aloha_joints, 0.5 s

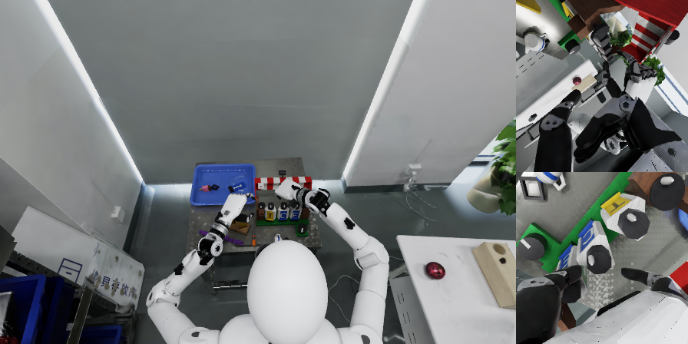R joints -76 -26 48 -90 35 -2 62, 542 -65 157, 10 5 -99, 72 68 11, 40, tips -5 104 214, -5 162 205, -15 117 145, -33 120 143, -51 125 142. L joints -42 34 -29 -126 -25 40 -27, 487 68 214, 16 -91 -39, 79 -12 60, 50, tips 86 91 178, 89 168 183, 74 120 126, 90 121 117, 107 125 111. Camera -59 52 1117, 62 -1 -78, -1 -100 0
[-0.730, 0.586, -0.503, -2.200, -0.442, 0.700, -0.474, 0.48, 0.086, 0.091, 0.178, 0.089, 0.168, 0.183, 0.074, 0.120, 0.126, 0.090, 0.121, 0.117, 0.107, 0.125, 0.111, -1.318, -0.462, 0.830, -1.569, 0.606, -0.029, 1.076, 0.38, -0.005, 0.104, 0.214, -0.005, 0.162, 0.205, -0.015, 0.117, 0.145, -0.033, 0.120, 0.143, -0.051, 0.125, 0.142]

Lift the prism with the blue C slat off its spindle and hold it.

[-0.730, 0.586, -0.503, -2.200, -0.442, 0.700, -0.474, 0.54, 0.086, 0.091, 0.178, 0.089, 0.168, 0.183, 0.074, 0.120, 0.126, 0.090, 0.121, 0.117, 0.107, 0.125, 0.111, -1.253, -0.467, 0.845, -1.586, 0.643, -0.001, 1.031, 0.33, -0.005, 0.104, 0.214, -0.005, 0.162, 0.205, -0.015, 0.117, 0.145, -0.033, 0.120, 0.143, -0.051, 0.125, 0.142]
